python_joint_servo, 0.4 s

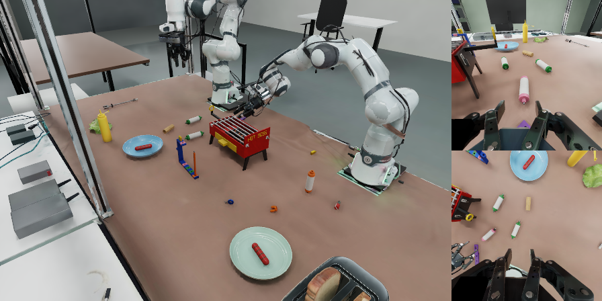R joints 19 -41 -7 -146 -4 107 -9, 334 -459 342, -1 0 -100, 42 -91 0, 36. L joints -92 52 -3 -87 82 125 -131, 118 -233 56, 79 -35 -50, -40 -92 1, 58. Camera 1126 908 806, -53 -65 -55, -78 63 0
right.servo_j([0.332, -0.714, -0.114, -2.557, -0.068, 1.863, -0.162])
right.gripper.move(0.036)
left.servo_j([-1.602, 0.900, -0.048, -1.518, 1.426, 2.176, -2.278])
left.gripper.move(0.058)

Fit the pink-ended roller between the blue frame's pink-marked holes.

left.servo_j([-1.563, 0.989, -0.034, -1.407, 1.439, 2.212, -2.244])
